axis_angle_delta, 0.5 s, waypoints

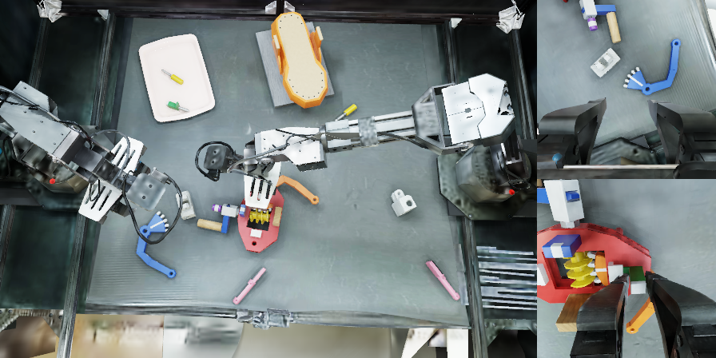R -45 26 63, -1 3 -100, 99 -15 -1, 15. L -99 266 158, -11 -22 -97, -92 39 2, 45. Camera -284 22 937, 28 0 -96, 2 -100 1

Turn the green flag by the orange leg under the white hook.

right position: 0.0 0.1 0.0; rotation: 0.94 0.24 -0.23 0.2; gripper: 1.9
left position: -6.0 1.8 -4.6; rotation: 0.51 -0.32 -0.80 15.1; gripper: 4.5
